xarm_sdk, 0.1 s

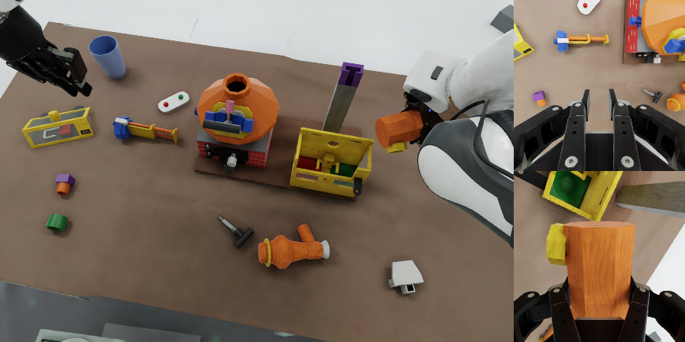R 574 -234 219, 36 4 -93, 84 42 34, 59. L 477 391 302, 12 -23 -97, -3 -97 23, 26. Camera 140 4 763, 45 8 -89, 19 -98 1
right.set_servo_cartesian([573.9, -234.0, 219.0, 159.8, 6.6, 114.1])
right.set_gripper_position(573)
left.set_servo_cartesian([477.0, 391.1, 301.6, 166.7, -6.9, -0.1])
left.set_gripper_position(257)

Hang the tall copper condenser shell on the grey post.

right.set_servo_cartesian([546.2, -210.3, 232.7, 157.0, 13.3, 122.5])
right.set_gripper_position(187)
left.set_servo_cartesian([477.2, 391.2, 301.6, 166.7, -6.9, 0.0])
left.set_gripper_position(258)
